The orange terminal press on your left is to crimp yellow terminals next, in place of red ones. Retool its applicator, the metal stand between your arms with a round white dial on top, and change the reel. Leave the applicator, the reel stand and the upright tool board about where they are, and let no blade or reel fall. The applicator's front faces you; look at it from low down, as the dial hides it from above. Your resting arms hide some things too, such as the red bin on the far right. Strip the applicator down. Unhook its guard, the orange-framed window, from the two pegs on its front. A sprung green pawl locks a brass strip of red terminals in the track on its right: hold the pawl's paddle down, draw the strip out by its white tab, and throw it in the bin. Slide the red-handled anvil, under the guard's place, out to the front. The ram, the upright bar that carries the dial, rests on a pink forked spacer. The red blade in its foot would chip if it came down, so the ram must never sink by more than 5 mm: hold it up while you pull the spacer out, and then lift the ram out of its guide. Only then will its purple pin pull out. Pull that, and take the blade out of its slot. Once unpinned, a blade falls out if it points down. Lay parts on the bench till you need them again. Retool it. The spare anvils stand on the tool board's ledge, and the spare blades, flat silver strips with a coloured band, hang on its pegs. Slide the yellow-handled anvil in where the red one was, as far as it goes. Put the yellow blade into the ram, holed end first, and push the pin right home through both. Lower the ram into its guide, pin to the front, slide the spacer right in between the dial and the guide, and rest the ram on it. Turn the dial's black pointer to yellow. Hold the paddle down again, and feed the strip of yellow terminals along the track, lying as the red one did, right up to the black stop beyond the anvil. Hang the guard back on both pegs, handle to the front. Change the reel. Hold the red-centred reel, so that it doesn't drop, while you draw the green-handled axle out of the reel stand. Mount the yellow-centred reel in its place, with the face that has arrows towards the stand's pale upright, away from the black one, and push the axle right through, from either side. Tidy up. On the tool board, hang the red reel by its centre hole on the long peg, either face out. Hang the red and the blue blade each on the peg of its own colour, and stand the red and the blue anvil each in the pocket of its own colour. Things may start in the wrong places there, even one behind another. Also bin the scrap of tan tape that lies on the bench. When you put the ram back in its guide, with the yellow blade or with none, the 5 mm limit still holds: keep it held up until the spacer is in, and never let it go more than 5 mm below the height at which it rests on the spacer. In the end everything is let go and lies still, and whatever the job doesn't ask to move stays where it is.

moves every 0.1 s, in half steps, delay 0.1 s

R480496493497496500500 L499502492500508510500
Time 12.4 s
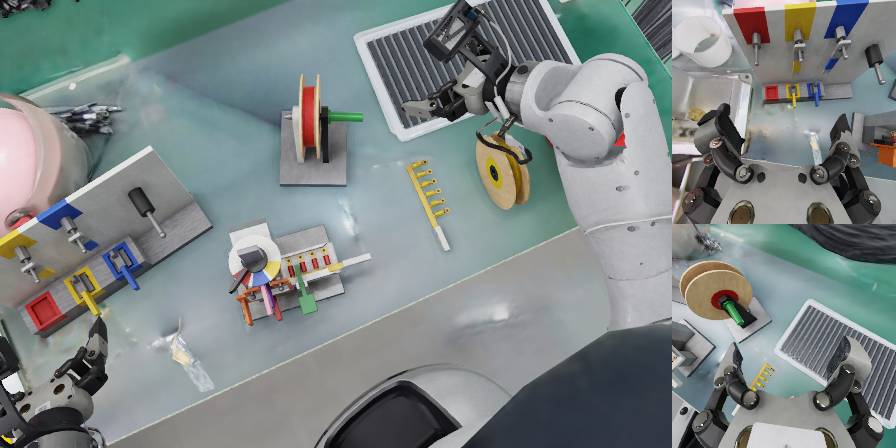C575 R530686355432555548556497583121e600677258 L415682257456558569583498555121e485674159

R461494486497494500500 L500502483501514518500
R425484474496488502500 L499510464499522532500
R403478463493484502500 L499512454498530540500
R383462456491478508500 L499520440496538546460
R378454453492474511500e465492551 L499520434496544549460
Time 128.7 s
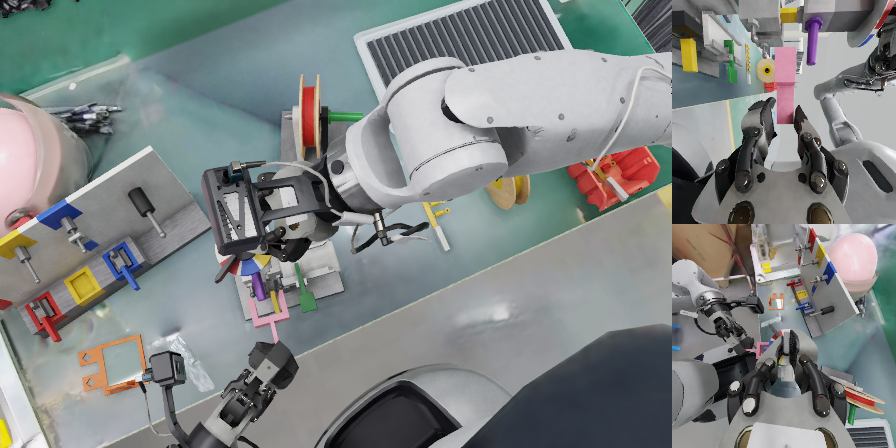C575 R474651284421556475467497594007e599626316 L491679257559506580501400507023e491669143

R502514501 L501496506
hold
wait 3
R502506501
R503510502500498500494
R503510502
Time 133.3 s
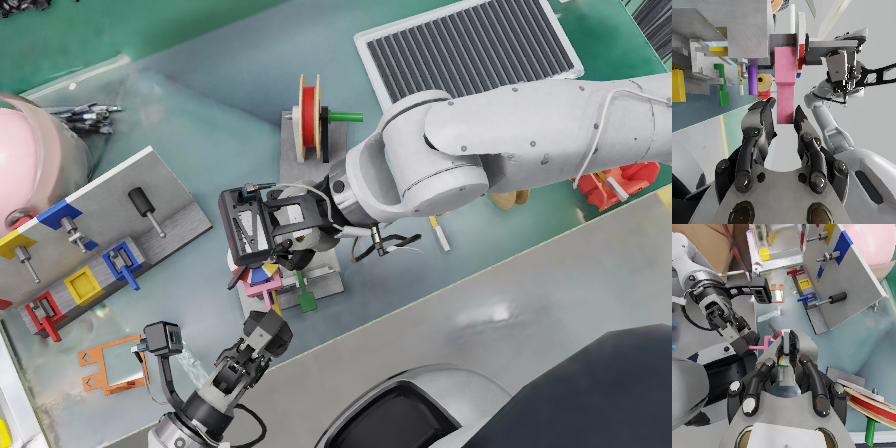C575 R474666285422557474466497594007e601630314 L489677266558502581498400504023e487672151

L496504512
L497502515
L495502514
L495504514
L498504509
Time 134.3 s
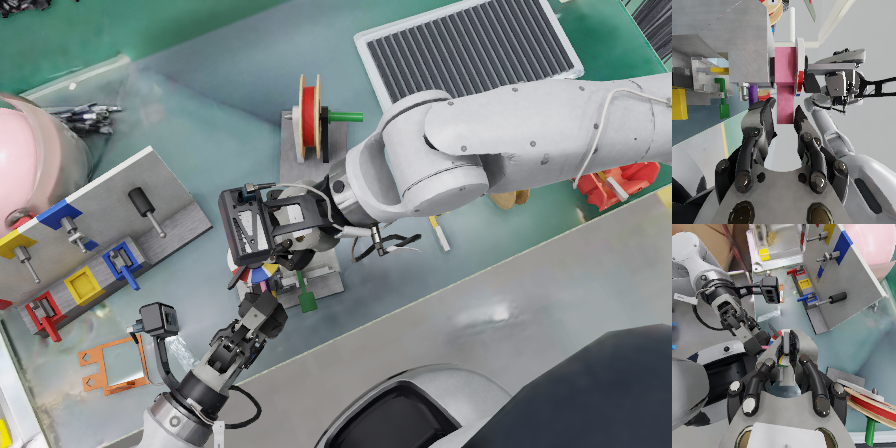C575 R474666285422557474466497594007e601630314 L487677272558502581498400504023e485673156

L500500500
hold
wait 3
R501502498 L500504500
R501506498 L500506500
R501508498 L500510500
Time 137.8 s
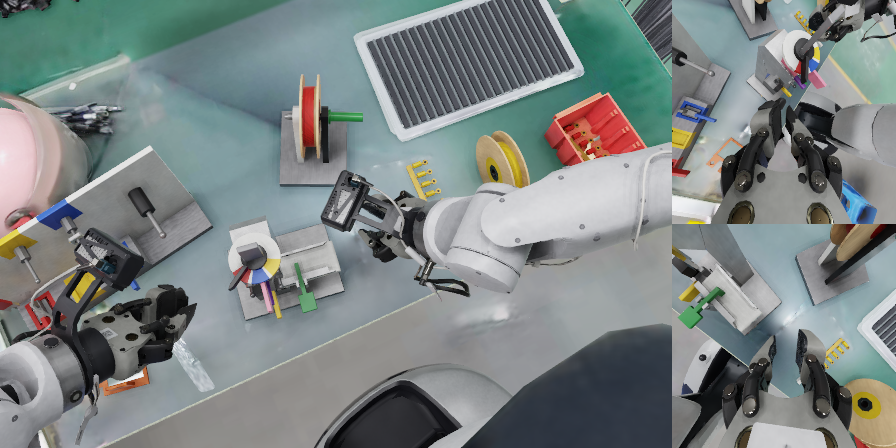C575 R513705304450582529539492592028e619633305 L455677268554572543582467453000e434650171

R553530492498530496500 L523480547506540549500e472450581
R549526491495528496500 L525486541503532540500e471444566
R544524490494526498500e532542454 L519490531501524533500
R544520495497526498500e544574416 L526502519500514520500
R549526487494530498500 L537510510500508510500e491478518
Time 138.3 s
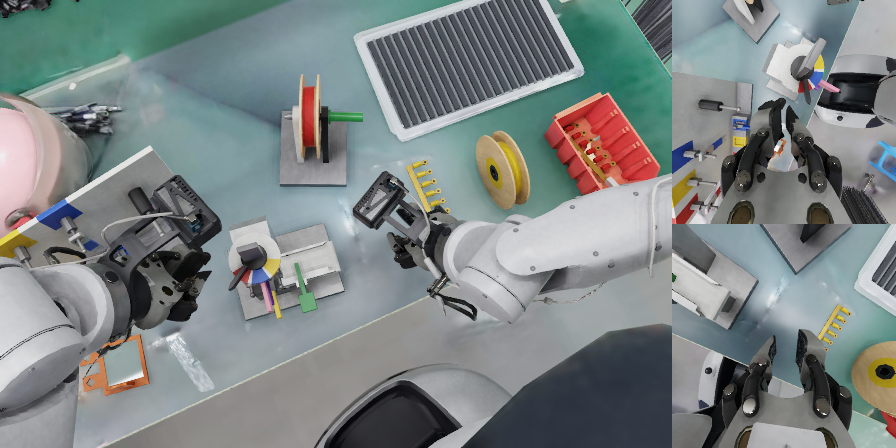C575 R524710304459582540560491580028e623638298 L457672279535588533571497430000e429640188

R551528481493532500500 L533512492e484472495
R549528481491530498500 L518506479
R542524484491528498500 L515502473
R536518489494526501500e515540412 L521502475
R534516488494524501500 L524504481e481470486
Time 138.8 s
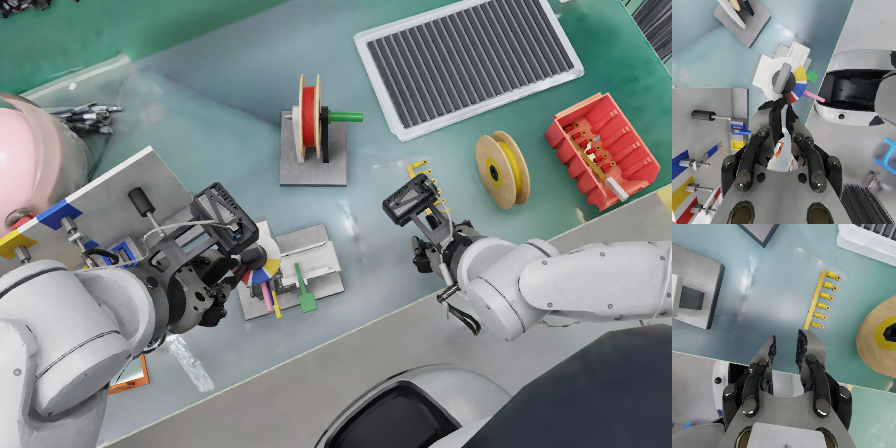C575 R534715302470584546577493563028e630653277 L464673277534589532570500428000e427636188

R534516488494524501500 L527502483e478460489
R532514491494522501500e504524421 L524502488
R530514490494522501500 L529500494
R529512491494522501500 L533500499e493478512
R526510492496520502500e497514436 L535500503e493472517
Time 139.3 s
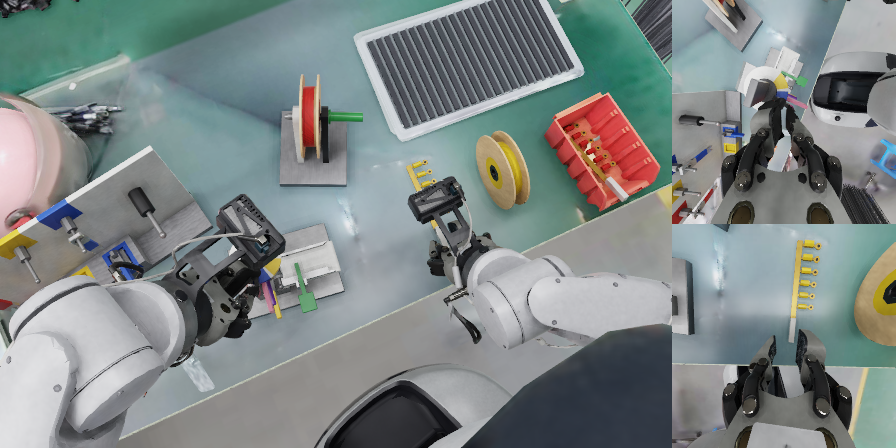C575 R541718301479585548588495547028e632660259 L472674274534588532570499429000e425632187

R516506495497512500500e494514441 L526502509
R506504495 L527502515
L525500521
Re490510460 L521500523e500476530
Re488510462 L511500513e495474516
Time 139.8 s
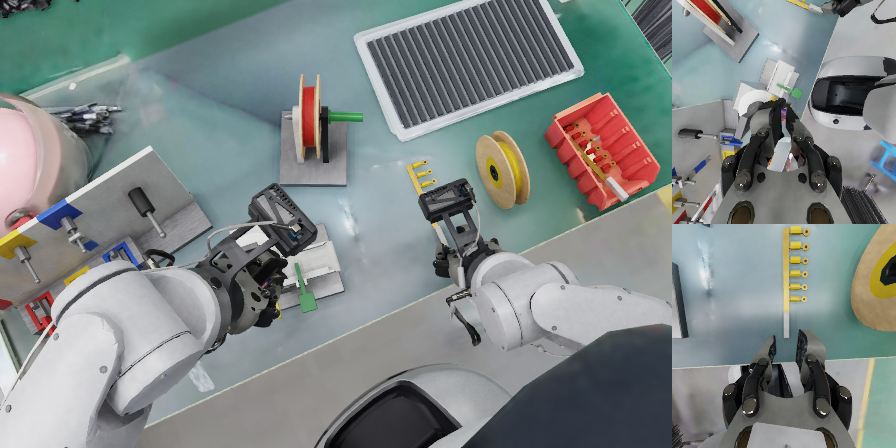C575 R544719300482586549591496542028e631662250 L479674278534588532570499428000e425629192

R502502497
hold
hold
hold
R497516510499500502500
R493532520499500504500
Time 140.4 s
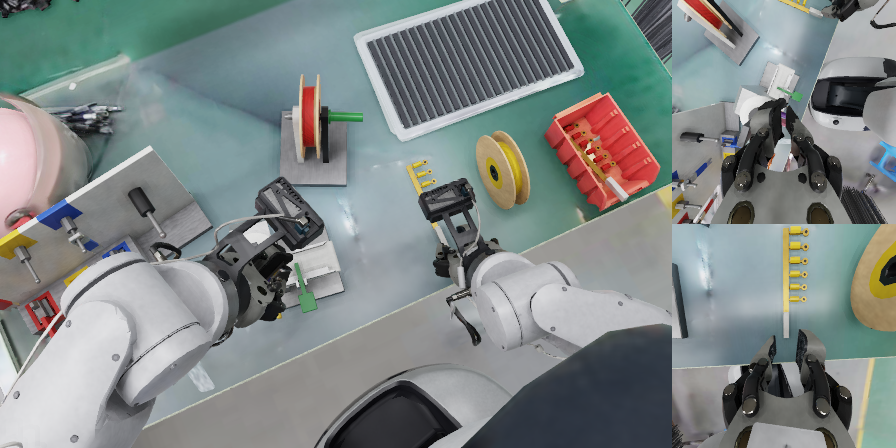C575 R543720300482586548591496542028e629663245 L479674279534589532570499428000e424626194

R495538524e469520457
R495536524e462524454
R497524510497504500472
R499508504498502499472
R498500503500500500483e487506483
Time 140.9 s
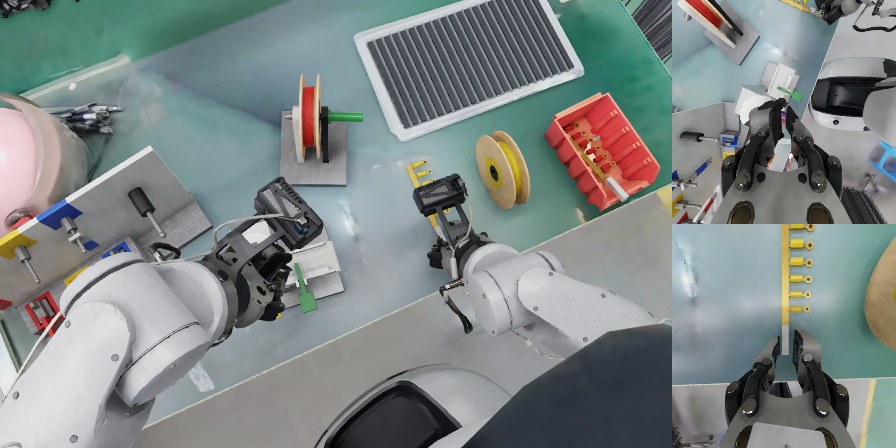C575 R542727304481586547591497542013e624666239 L479674279534589532570499428000e424626194

R498500503502500501492e489504482
R500500500499502502492
R500500500500500500492
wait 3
R500482500 L505484494
R500462500 L511470486
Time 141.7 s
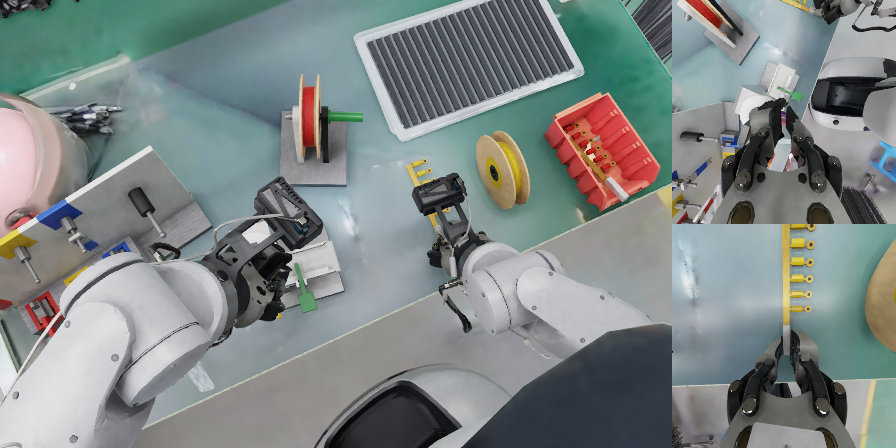C575 R542726304481586547591498542009e623667238 L479673278534589532570499428000e424626193

R499458502500494500492 L520464483507502498500
R498462503502488501492e504496498 L527470480515502493500e485484469
R496468505502472501492e518488503 L543490475525504486500e486506445
R497472498500462500492 L554510470530504483500
R500470500501448498492 L562532463532504477520
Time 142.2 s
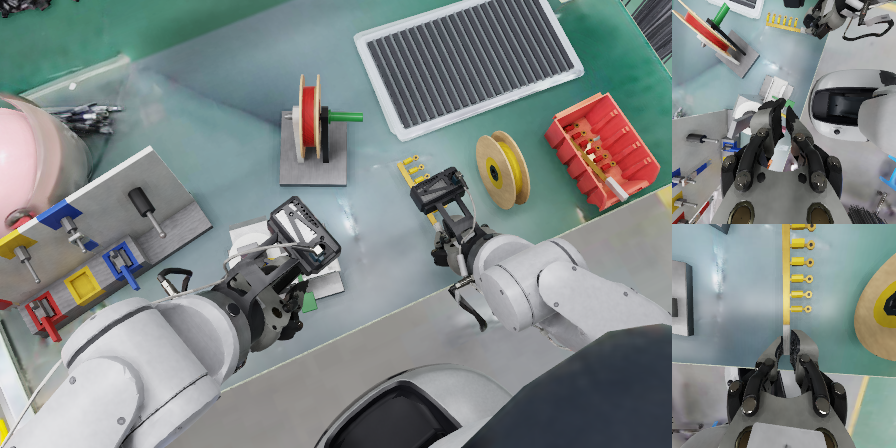C575 R541718303473586543584499555009e626665240 L487668275540581543569505428000e422625186

R497466500501436498492 L562540463535506473520
R499466504504432498492 L550552462531506475516
R499466504504430498492 L541554465527504477500
R500468503503428500492 L525560473527504477500
R501468506504430498492 L517562477527506477500
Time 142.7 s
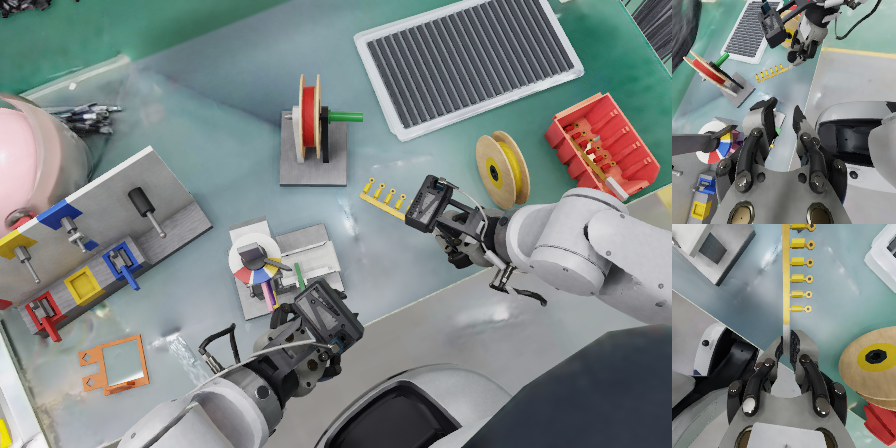C575 R540710300452586520537500593009e637655253 L500678271557553563568514428020e425636167

R501472506504434498492 L499572487527504477500
R495472506504434498492 L495572494529504477500e532544474
R494480508504444498492 L489572502526504482500e532546491
R493484510503454500492 L488562509522504484500
R490494503501466498492 L484552518516504489500
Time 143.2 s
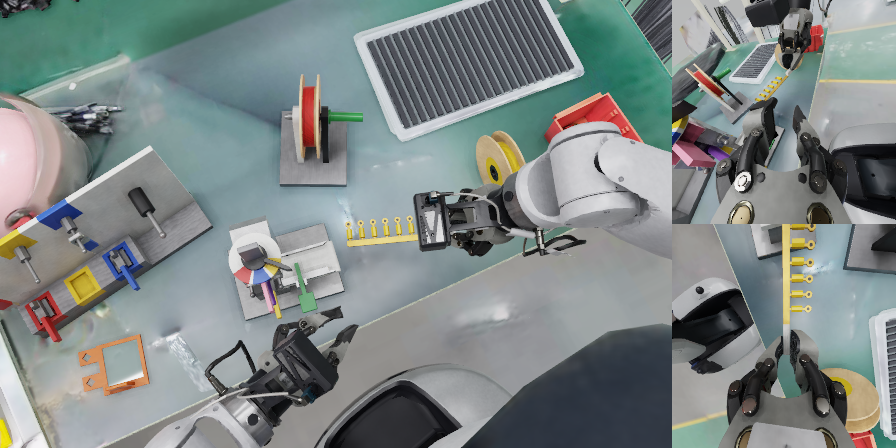C575 R539704300449586491481499598009e640646271 L501693272567522571567521429020e431644159

R489502504503476500492 L479548522508502493500
R483514500502486501492 L481540523
R480524500 L482536521
R484514498 L492530514
R491502498 L498526506
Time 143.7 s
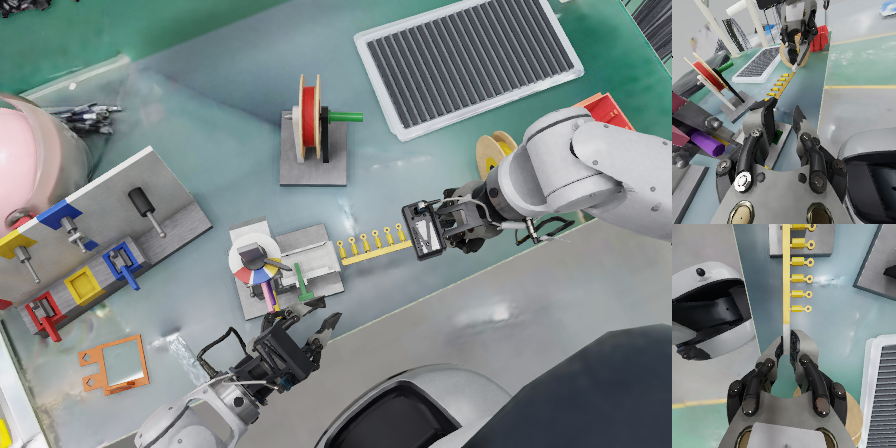C575 R537707300451586484466498594009e637645278 L496703277569515571568522430020e434650165

R497498500 L503524502
L502526501
Re501492508 L501518498
Re501492508 L501510498
L501508498
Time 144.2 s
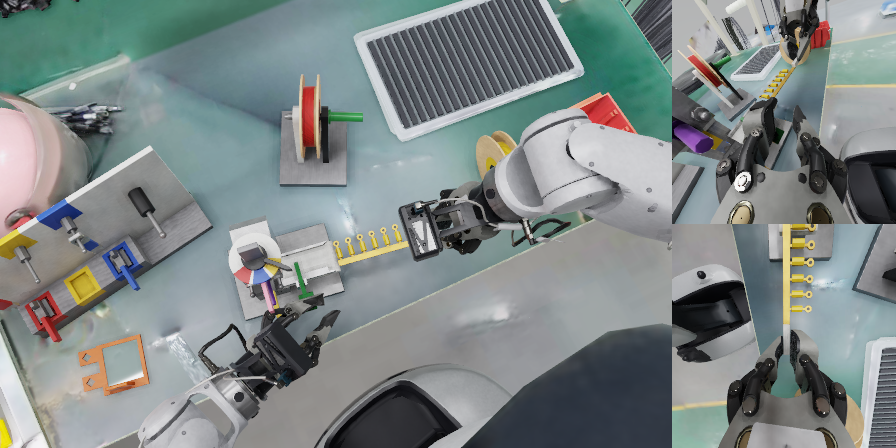C575 R536707300451586484467498594009e637646278 L496706278569514571568522430020e436651167

L501508498
L502508497
L502508497
L502508497
L501506498
L501506498
L501506498
L501506498
L501506498
L501504498
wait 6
R494500501
R488502499500498500492
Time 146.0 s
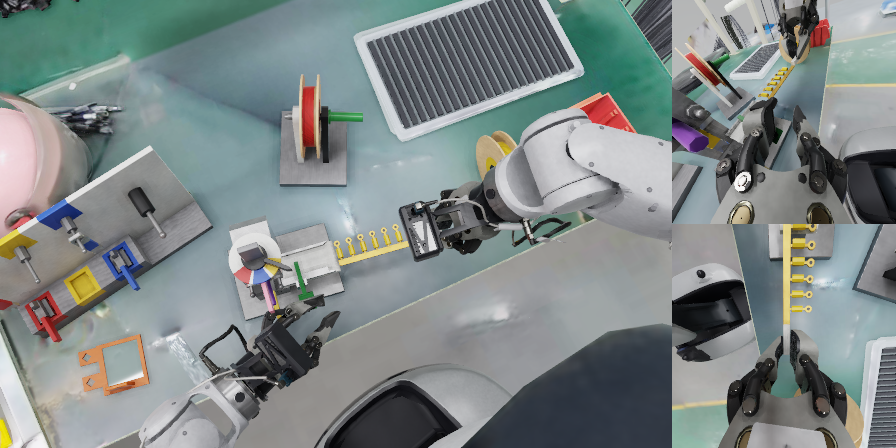C575 R536707299451586484466498594009e637645279 L496707278569515571567522430020e436651167

R490500503
R490502503
R492504501
R490504500501500498492
R489504502
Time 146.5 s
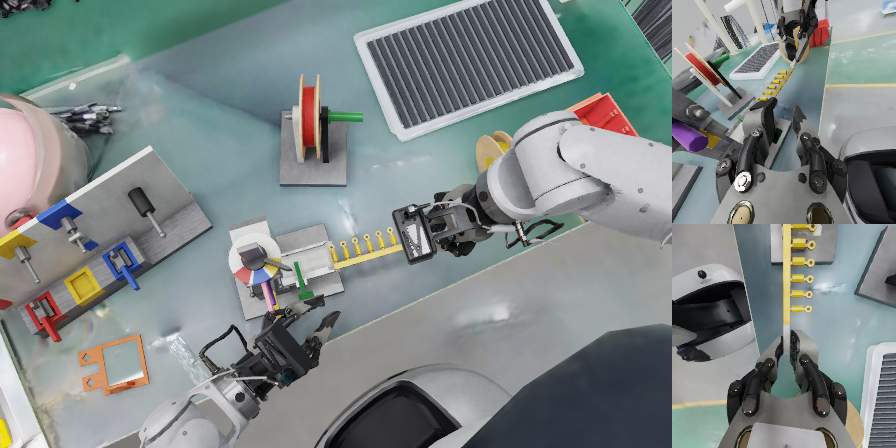C575 R534708299451586484465498594009e635647279 L496707278569515571567522430020e436651167

R489502502
R492500501
R492500501
R490500500
R487500501
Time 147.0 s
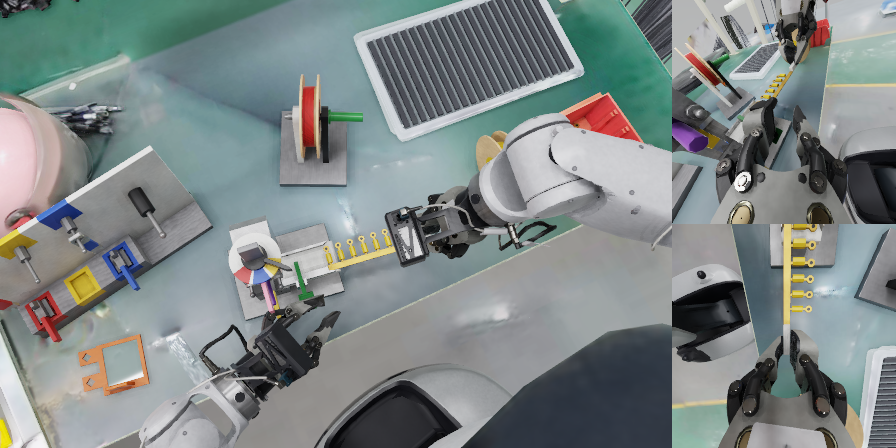C575 R532709298452586484465498594009e633649280 L496707278569515571567522430020e436651167

R486498499
R484498498
R481498499
R481498499
R487498501
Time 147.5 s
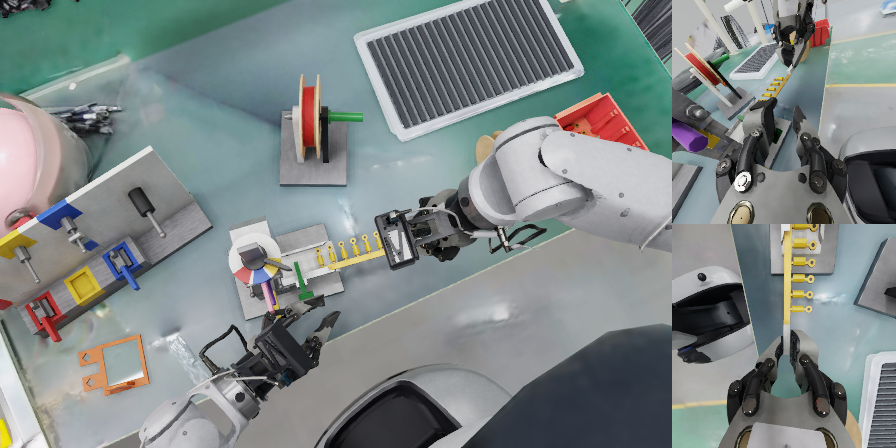C575 R529709297452586484465498594009e630651281 L496707278569515571567522430020e436651167

R489500502
R487500501
R484498498
R484498498
R483498500e489502512
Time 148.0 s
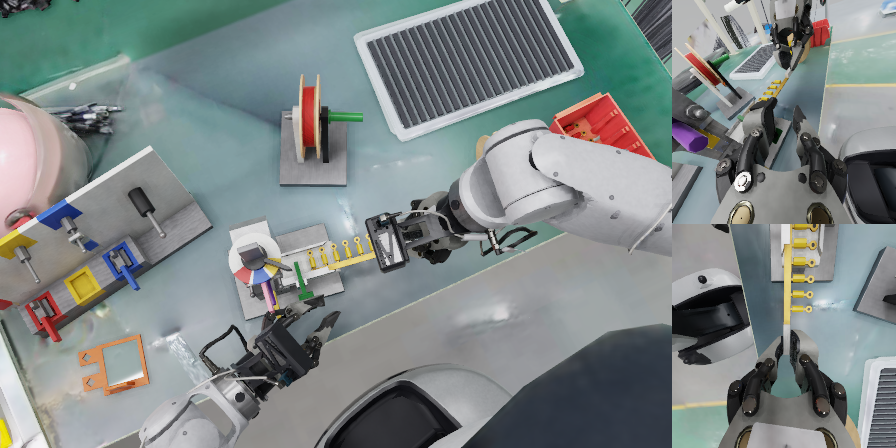C575 R526709296452586484465498594009e628653281 L496707278569515571567522430020e436651167

R487500501e493496512
R489498502
R489498502
R486498499
R484500498
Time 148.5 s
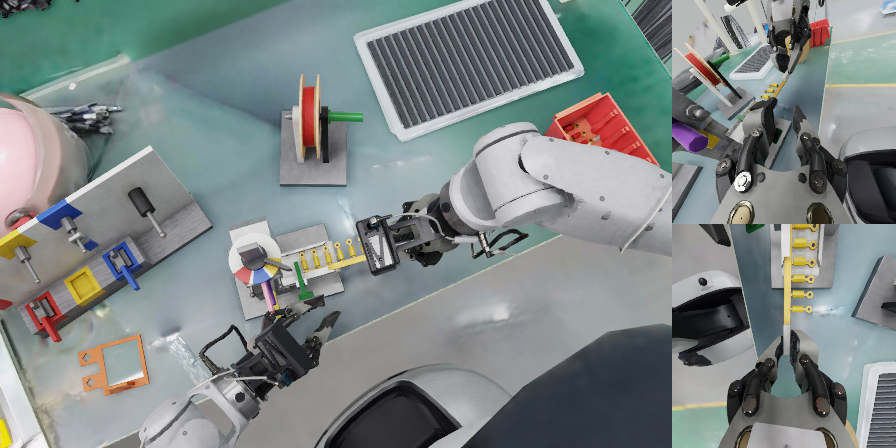C575 R523709295452586484465498594009e626654283 L496707278569515571567522430020e436651167

R481498499
R487498501e494498511
R487498501e495494514
R489500502
R486498499
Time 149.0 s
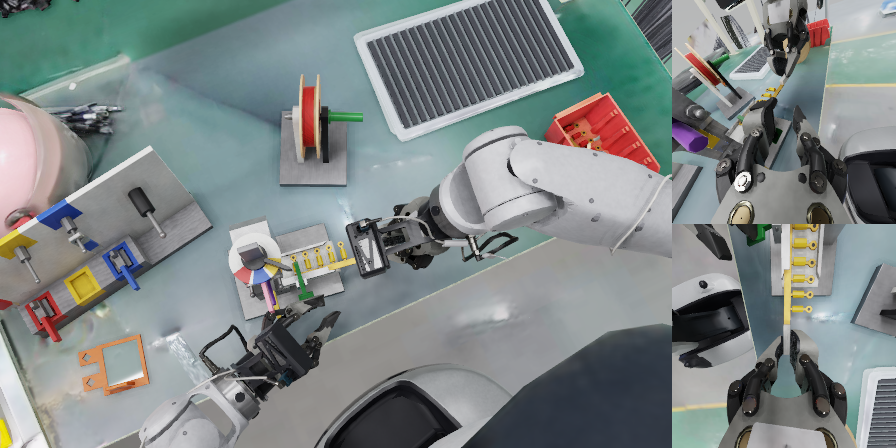C575 R520709294452586484465498594009e624655284 L496707278569515571567522430020e436651167

R484498498
R481498499
R487498501
R487498501e494494511
R486498499e492494514
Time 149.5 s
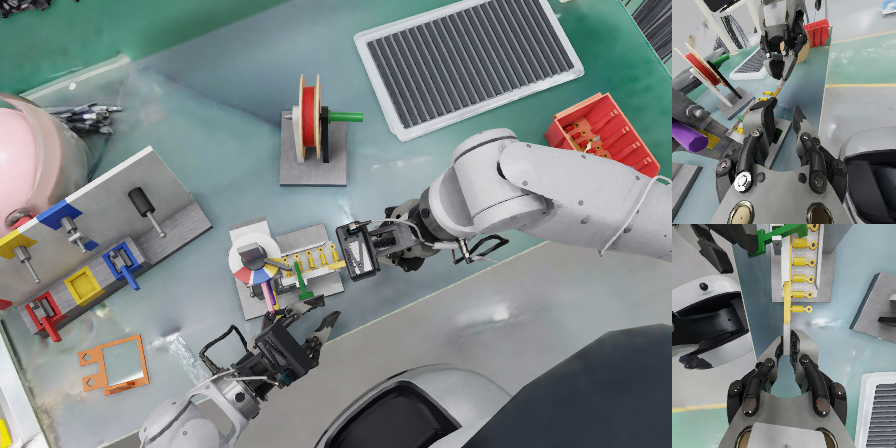C575 R517709293452586484465498594009e621657285 L496707278569515571567522430020e436651167

R486498499
R486498499
R484498498
R486498499
R486498499
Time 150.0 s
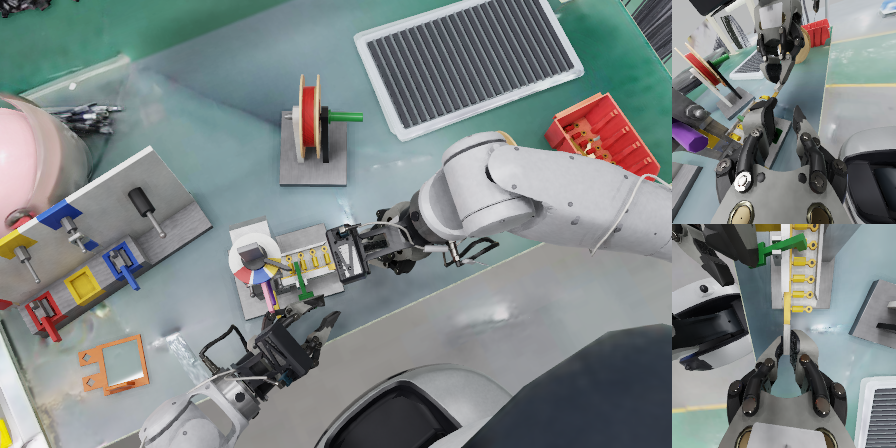C575 R514708293452586484465498594009e618657287 L496707278569515571567522430020e436651167

R484500498e491496513
R484498498e491494516
R486498499
R486498499
R486498499
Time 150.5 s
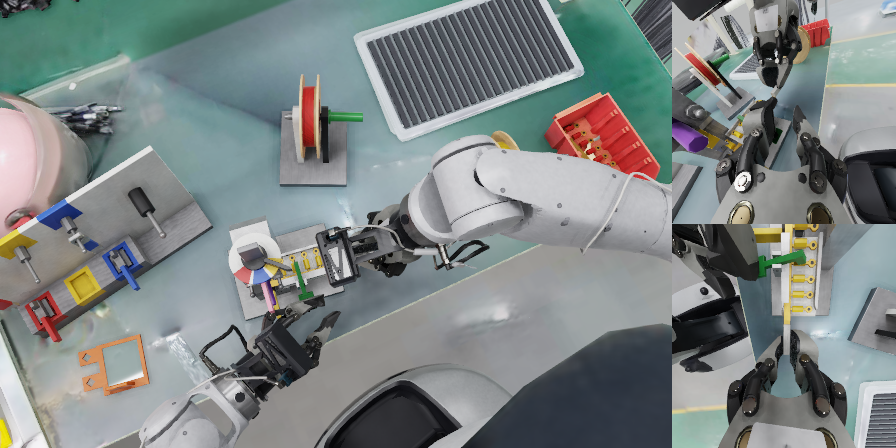C575 R511709292452586484465498594009e616657289 L496707278569515571567522430020e436651167

R490498500
R494498501e500494507
R496498502e501494506
R496498502
R496498502
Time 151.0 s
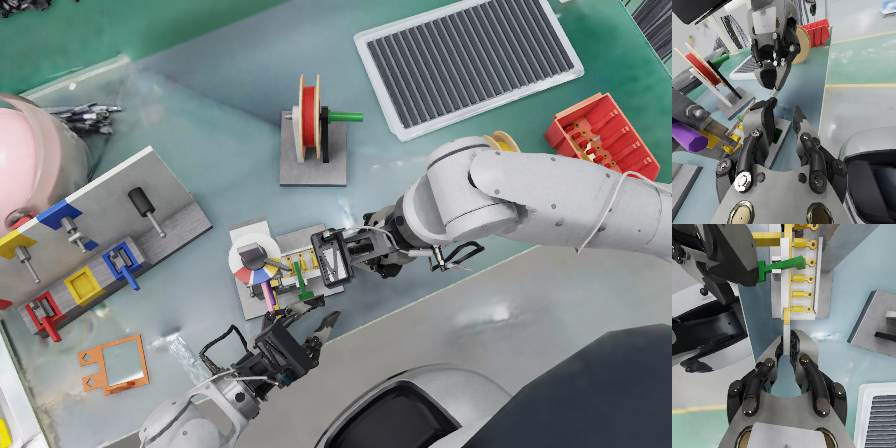C575 R510709292452586484465498594009e615657290 L496707278569515571567522430020e436651167

R496498502
R497498500
R497496500
R496496502
R496496502
R497498500
R497498500
R496496502
R496496502
R497498500
R497498500
R496496502
R496496502
R497498500
R497498500
R496496502
R496496502
R497498500
R497498500
R497498500
R496496502 L500484497
R496496502 L500466497
R497498500499500502520 L497456488498496499500
R497498500499500502520 L494454481500494497500
R496498502500500503517 L475476469494486491500
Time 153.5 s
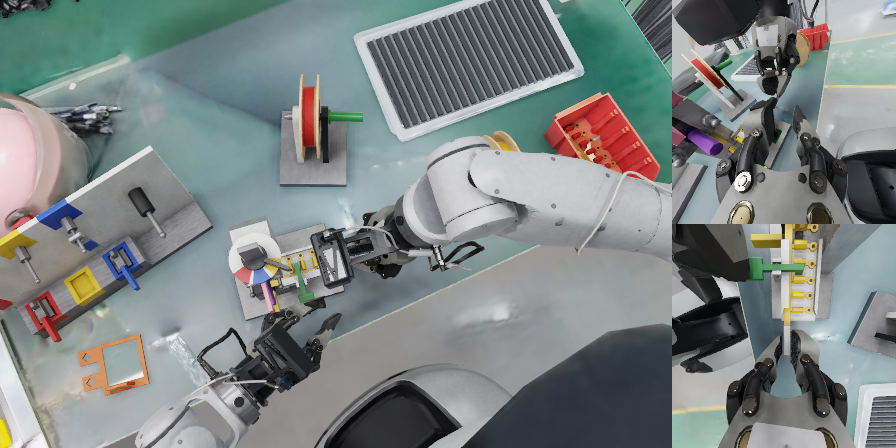C575 R509709291452586484465498594018e615657290 L497702276568516571568521430020e434649163

R499500504e503488512 L458492469489478484500
R512482507e511476518 L429522455483466483500
R524464511 L410536446480458483500
R530452517502504497500 L397550437478450489535
R533452522500508493500 L397550437480448493535
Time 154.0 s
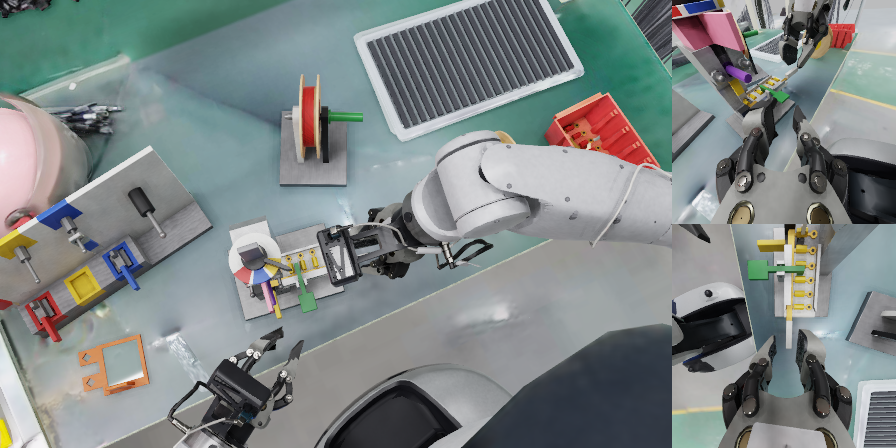C575 R512704291451585483466499594028e618653292 L481706264548519586587503451025e434643149

R539466541499516487500 L397548434481446499524e517470433
R545480560497524483500e515456526 L391544435482444501506e517472440
R536482593499536482520e505458531 L387536441479444502500
R527478622503546482520 L383530446477446501500
R517468619502552487513 L380516461476454499500
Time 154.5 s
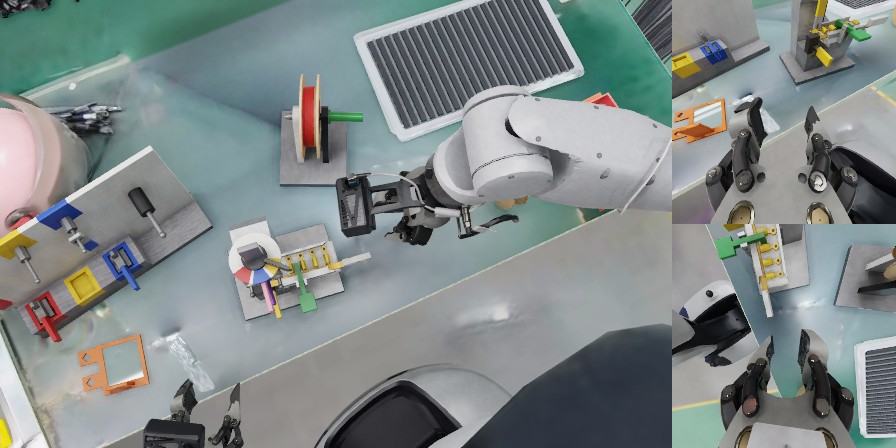C575 R521697304459591490487505599040e621644297 L454719246502536593600497499054e436635135

R516464606499556492500 L377508469475462497500
R533468584494562491500e503462522 L385494487478470496500
R553474569491566486500e515450521 L400488498481478496500
R586486556487566478500 L426482505488486496500
R600492539482568474500 L442484507491492498500
